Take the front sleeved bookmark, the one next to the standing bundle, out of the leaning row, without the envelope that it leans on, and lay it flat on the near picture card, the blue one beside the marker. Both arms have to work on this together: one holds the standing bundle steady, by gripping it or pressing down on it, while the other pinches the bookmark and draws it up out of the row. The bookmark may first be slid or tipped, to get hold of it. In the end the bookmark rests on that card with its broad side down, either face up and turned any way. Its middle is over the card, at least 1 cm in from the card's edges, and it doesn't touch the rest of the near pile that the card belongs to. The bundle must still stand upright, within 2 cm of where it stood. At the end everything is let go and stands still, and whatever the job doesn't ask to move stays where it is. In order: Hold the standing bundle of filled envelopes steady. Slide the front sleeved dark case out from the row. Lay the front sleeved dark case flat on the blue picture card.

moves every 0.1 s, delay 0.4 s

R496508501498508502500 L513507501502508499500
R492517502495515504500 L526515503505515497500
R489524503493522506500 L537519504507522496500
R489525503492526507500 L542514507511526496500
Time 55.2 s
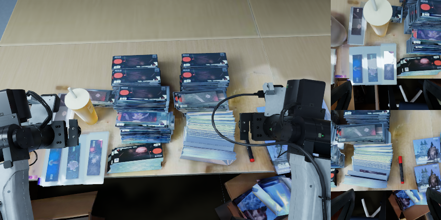C562 R563642313498587550600500504098 L425644308498588547600499506098

R491525504493529507500 L543510511514527496500
R492526504492530506500 L543510512514528495500
R491526503492530506500 L544510512514528495500
R491526503492531506500 L544510512514528495500
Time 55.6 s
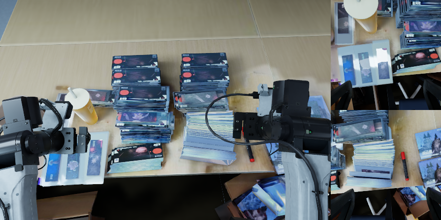C562 R559648314500590544599505490098 L434652306509588546599495490098

R491526503492531506500 L545510511515528494500
R491527502492531506500 L545510511515528494500
R491527502492531506500 L545509511515528494500
R491527501492530506500 L546508511515529494500
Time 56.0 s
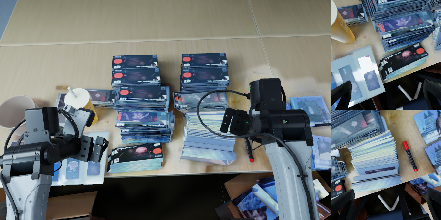C562 R555656315505593536593509465098 L446660307526584548593492465098

R490526500492530505500 L545508510515529493500
R489526500492530505500 L545509510515529493500
R489527499491529505500 L546511510514529493500
R489528499491529505500 L547512509514529493500
